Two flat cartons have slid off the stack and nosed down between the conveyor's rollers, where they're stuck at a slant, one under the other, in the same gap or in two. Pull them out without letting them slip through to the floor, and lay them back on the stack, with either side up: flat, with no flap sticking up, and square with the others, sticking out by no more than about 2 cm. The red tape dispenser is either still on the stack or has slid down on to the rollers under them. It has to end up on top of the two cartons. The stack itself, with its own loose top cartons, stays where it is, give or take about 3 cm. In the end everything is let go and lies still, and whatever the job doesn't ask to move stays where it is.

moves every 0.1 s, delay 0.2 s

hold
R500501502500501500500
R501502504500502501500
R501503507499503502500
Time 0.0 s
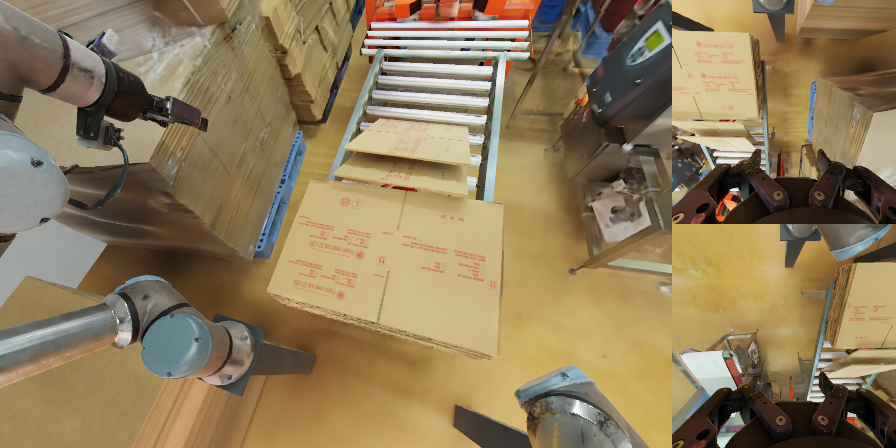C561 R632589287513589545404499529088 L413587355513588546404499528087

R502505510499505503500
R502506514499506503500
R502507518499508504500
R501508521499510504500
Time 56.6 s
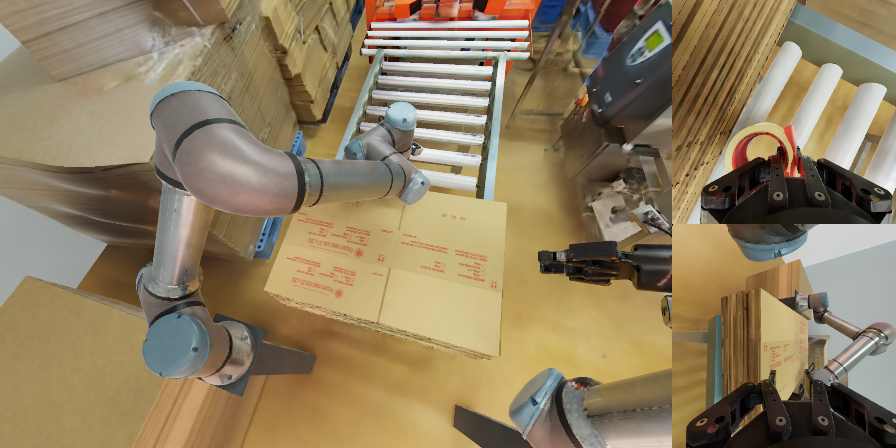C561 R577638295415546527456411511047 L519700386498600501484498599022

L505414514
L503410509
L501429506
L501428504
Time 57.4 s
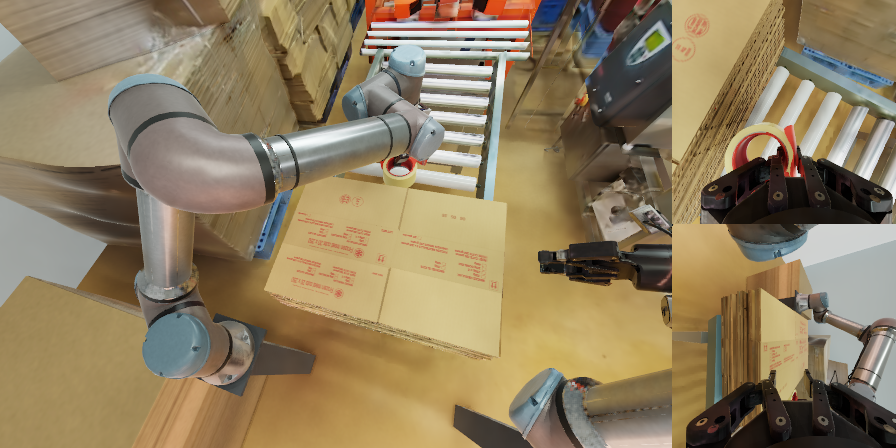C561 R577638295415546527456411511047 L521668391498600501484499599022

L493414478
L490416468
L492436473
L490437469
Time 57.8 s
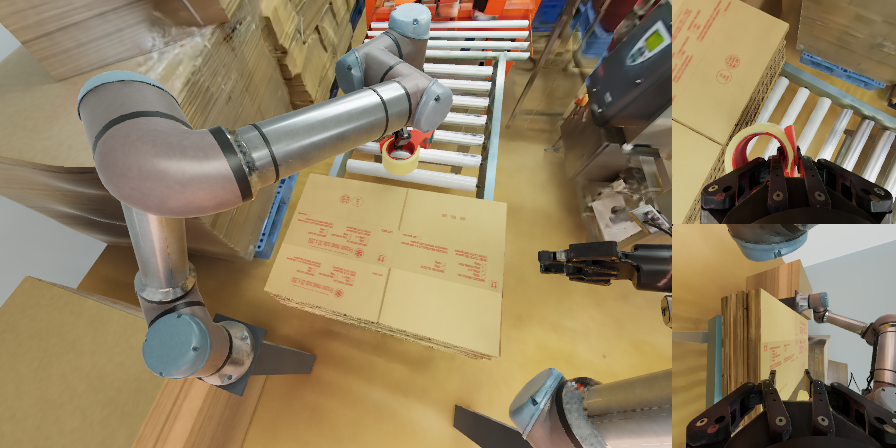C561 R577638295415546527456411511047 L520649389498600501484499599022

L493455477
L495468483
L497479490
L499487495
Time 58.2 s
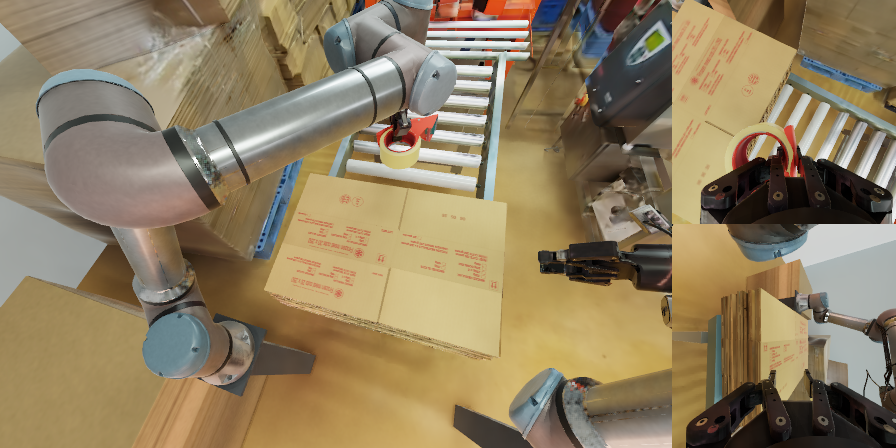C561 R577638295415546527456411511047 L518635382498600501484499599022

L499492497
L500494499
L500495499
L500497500
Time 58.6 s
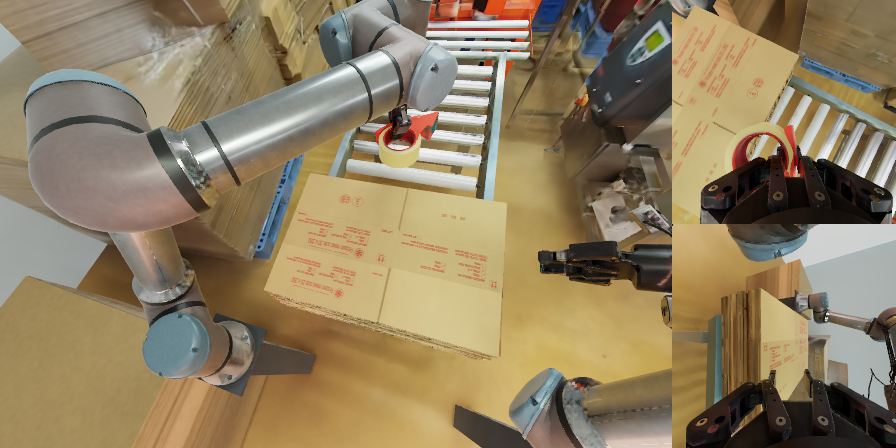C561 R577638295415546527456411511047 L517631380498600501484499599022

hold
hold
hold
hold
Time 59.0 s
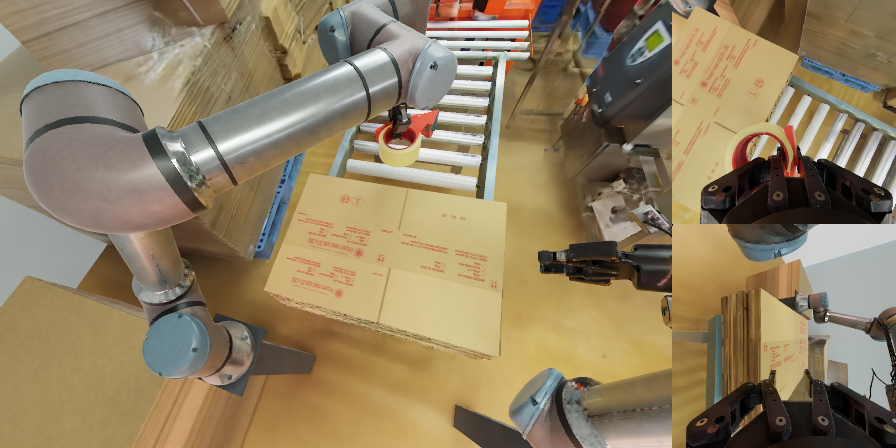C561 R577638295415546527456411511047 L517630380498600501484498599022

hold
L500502496
L498504485
L495508467501500499490
L491513446
L484519428
L476525414501500498490
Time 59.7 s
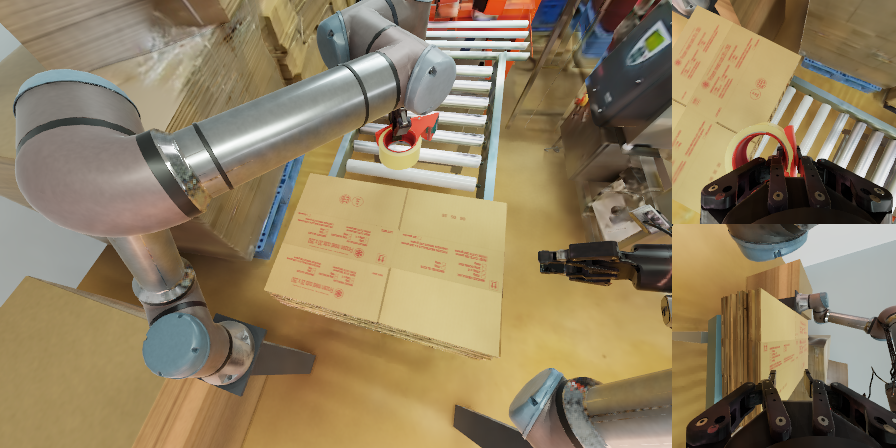C561 R577638295415546527456411511047 L517631377499600502484498599022

L467531405
L459536403500500497490
L454539406
L453539415
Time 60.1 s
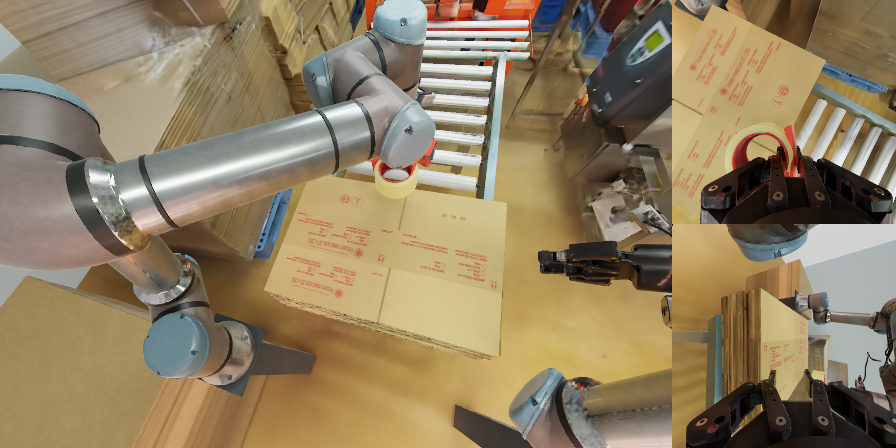C561 R577638295415546527456411511047 L512636358500600503484498599022

L456536429500500498490
L464529447
L475520465
L485512480
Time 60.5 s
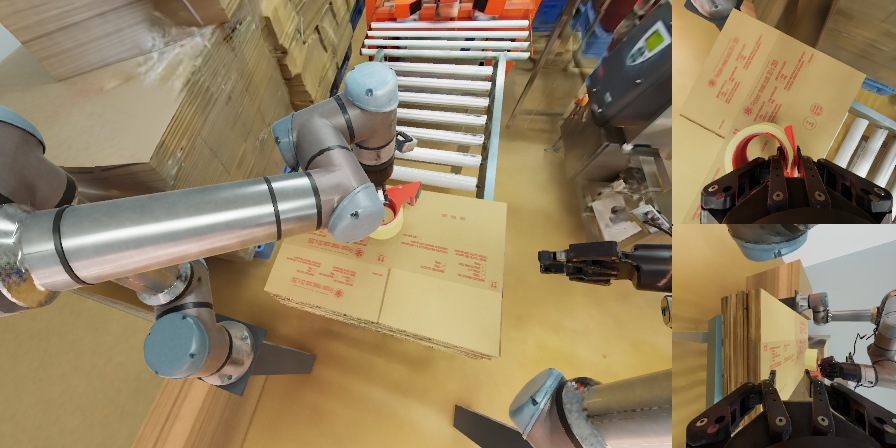C561 R577638295415546527456411511047 L502645337502600502484498599022

L492507489
L496504495
L498502497
L499502499
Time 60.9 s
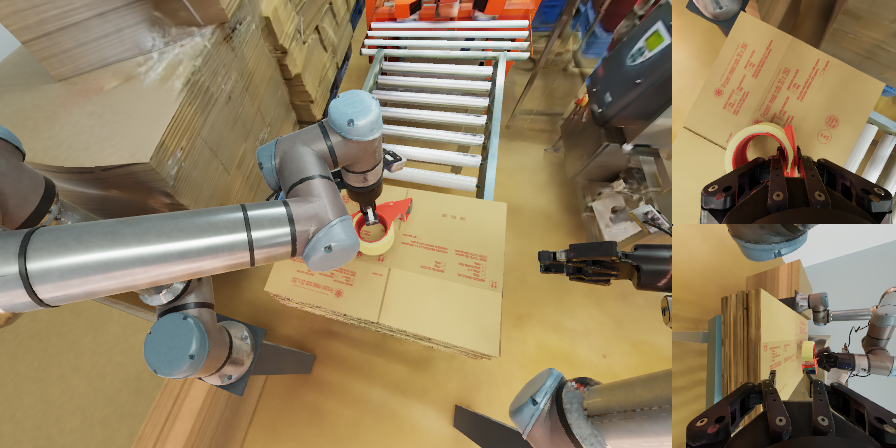C561 R577638295415546527456411511047 L498648331503600503484498599022

L499501499
hold
L500505500
L500510500
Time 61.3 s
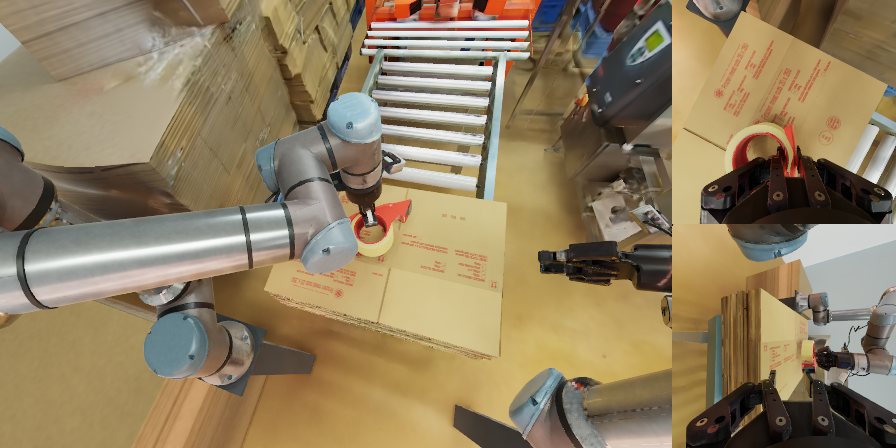C561 R577638295415546527456411511047 L497649330503600503484498599022

L500513500
L500516501
L500515501
L500514501
L500510501500500500528
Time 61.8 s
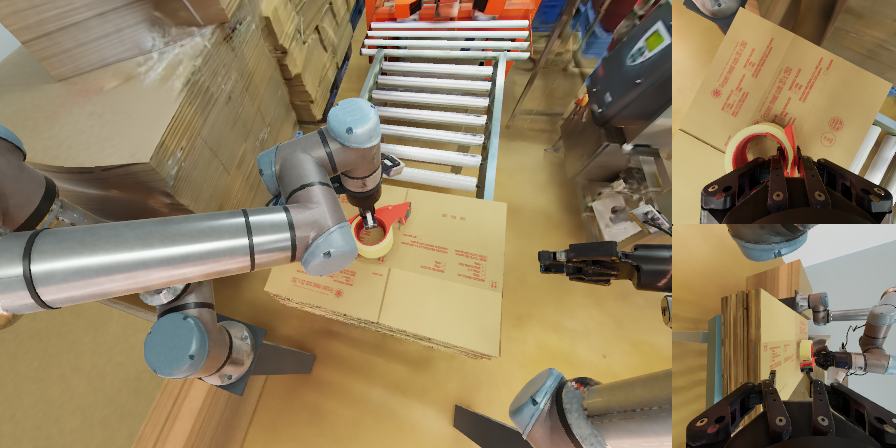C561 R577638295415546527456411511047 L497651330503600503484498599022

L500507501500500500528
L500504501500500500528
L500503501500500500528
L500502500500500500527
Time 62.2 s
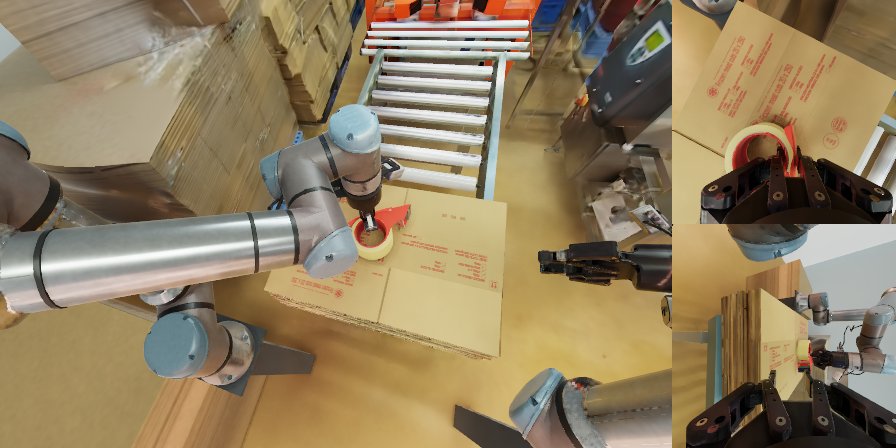C561 R577638295415546527456411511047 L497653330503600503484498599023

L499502500500500500509
hold
hold
hold
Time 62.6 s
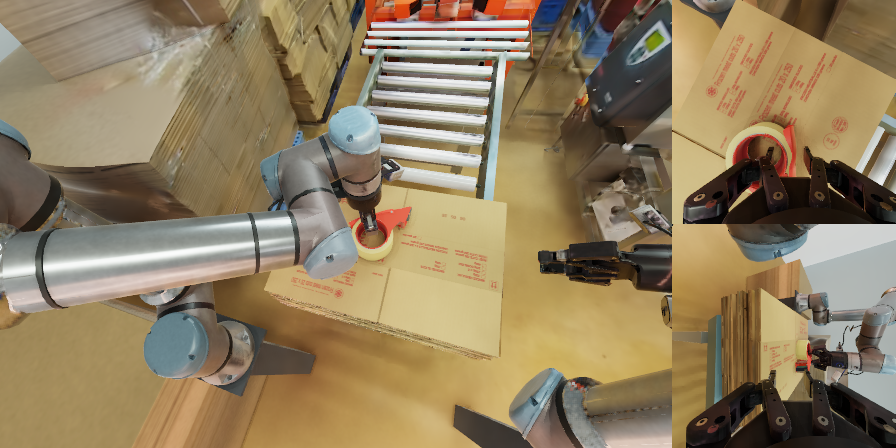C561 R577638295415546527456411511047 L497654330503600503484498599050

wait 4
L500480500
L500462500
L499444501
L497432502
L488429504
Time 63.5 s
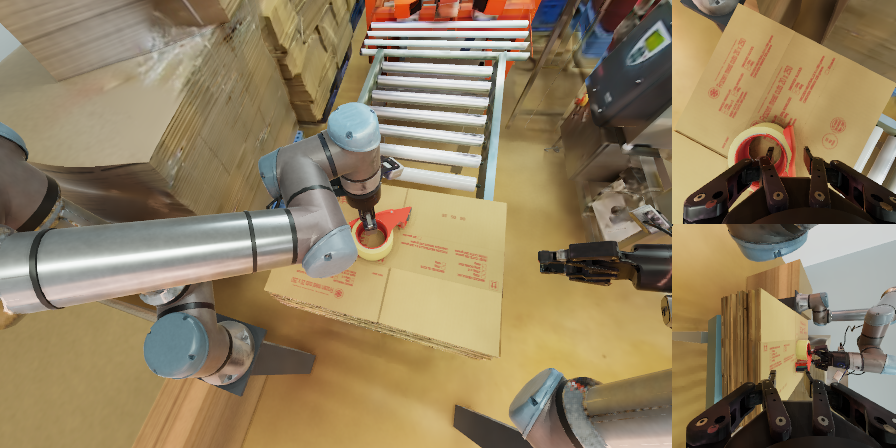C561 R577638295415546527456411511047 L497651330503600503484498599050

L479429507
L470431509
L464433511
L470450509
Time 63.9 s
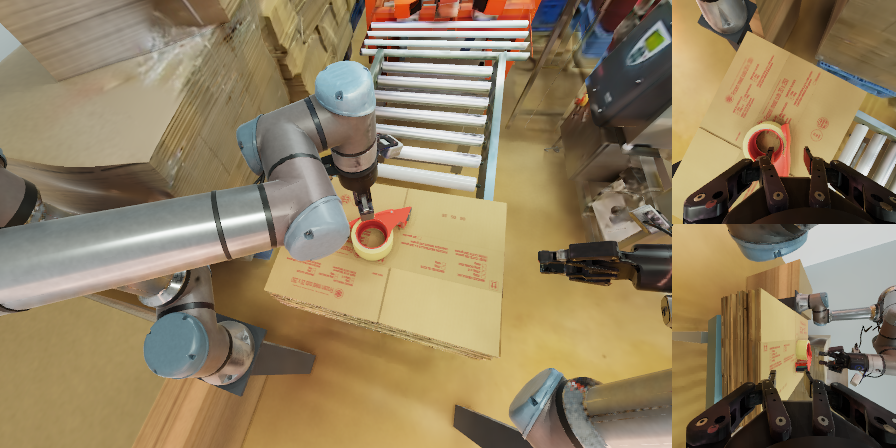C561 R577638295415546527456411511047 L495635331503600503484498599050

L479466506
L487480504
L494489502
L497494501
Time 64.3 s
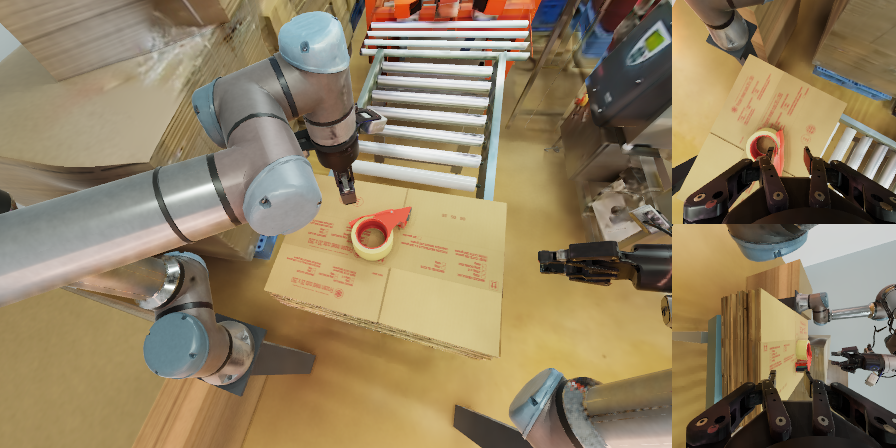C561 R577638295415546527456411511047 L487622333503600503484498599050

L499497500
hold
hold
hold
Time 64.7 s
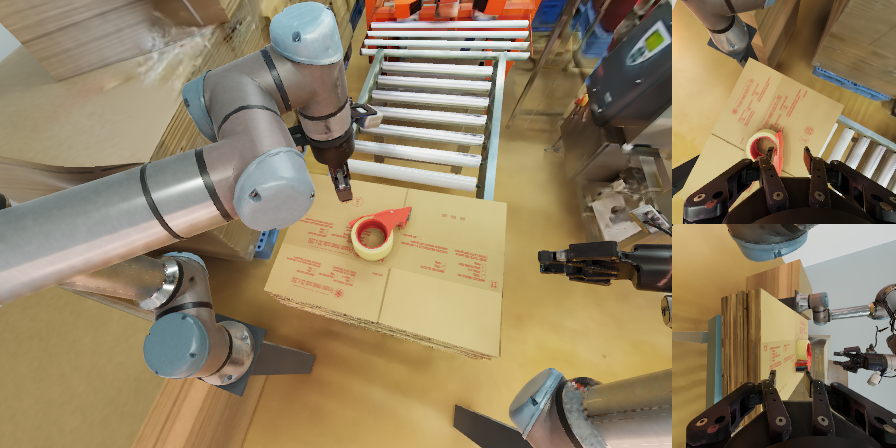C561 R577638295415546527456411511047 L486620333503600503484498599050

hold
hold
hold
hold
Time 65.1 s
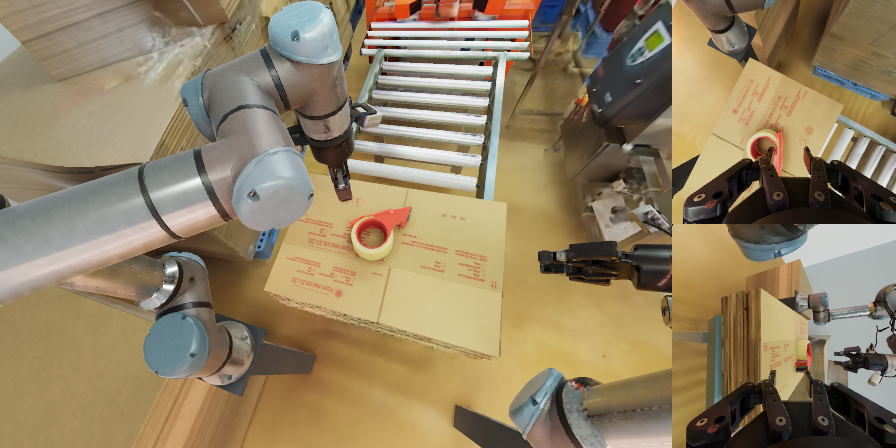C561 R577638295415546527456411511047 L486620333503600503484498599050

hold
hold
hold
hold
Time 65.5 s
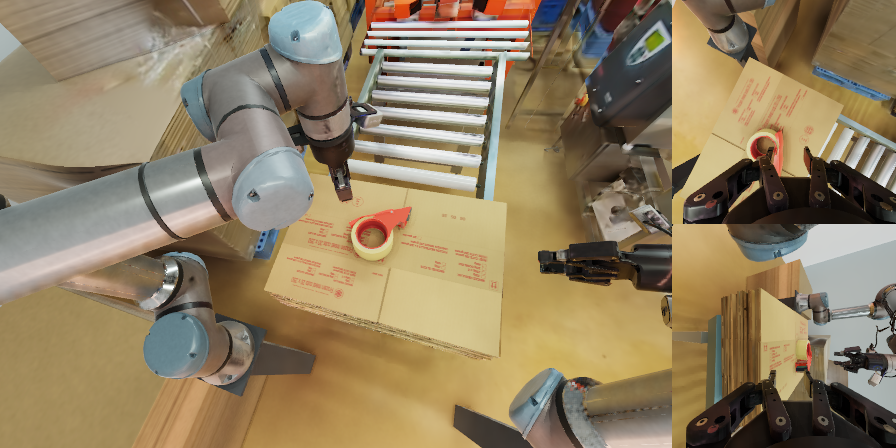C561 R577638295415546527456411511047 L486620333503600503484498599050

hold
hold
hold
hold
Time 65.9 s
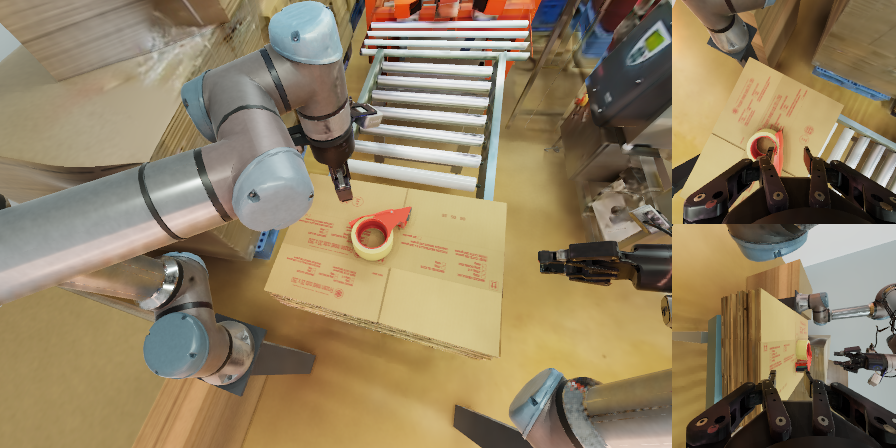C561 R577638295415546527456411511047 L486620333503600503484498599050

done
